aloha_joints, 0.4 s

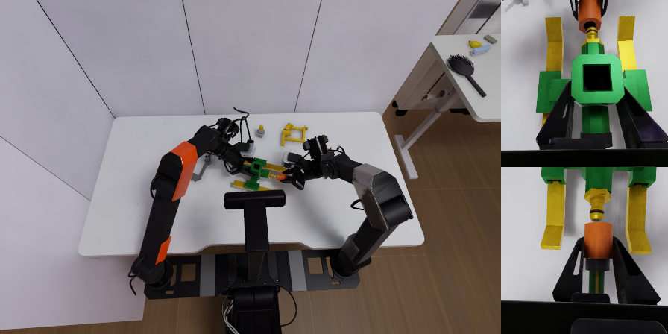R joints 21 96 -56 18 32 -42, 281 -126 74, 19 65 -74, 95 -30 -3, 28. L joints -34 130 -108 47 -50 67, 312 -26 77, -27 -76 -59, -95 32 1, 40. Camera -144 24 921, 49 -3 -87, -5 -100 1
[-0.586, 2.272, -1.892, 0.818, -0.881, 1.172, 0.43, 0.362, 1.680, -0.979, 0.309, 0.566, -0.736, 0.30]

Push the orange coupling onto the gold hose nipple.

[-0.586, 2.272, -1.892, 0.818, -0.881, 1.172, 0.00, 0.354, 1.666, -0.919, 0.229, 0.588, -0.715, 0.00]
